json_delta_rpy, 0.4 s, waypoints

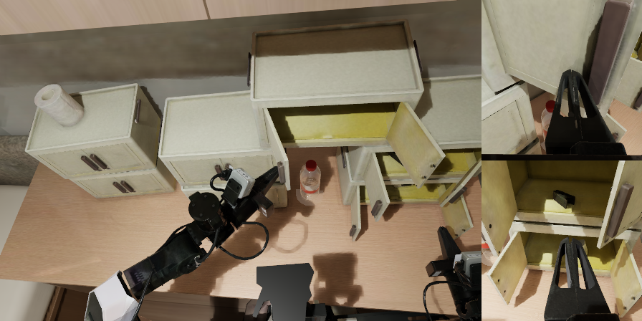R 197 -326 302, 100 2 -9, 3 -100 3, 0. L 312 12 445, 68 -73 -6, -73 -68 1, 0. Camera 3 -5 1059, 49 12 -87, -3 -99 -16

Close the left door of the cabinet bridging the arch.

{"right": {"position": {"x": 47.9, "y": 2.2, "z": 49.5}, "rotation": {"roll": 0.4, "pitch": 0.0, "yaw": 0.0}}, "left": {"position": {"x": 44.9, "y": -51.3, "z": -6.5}, "rotation": {"roll": -0.5, "pitch": -0.6, "yaw": -1.0}}}
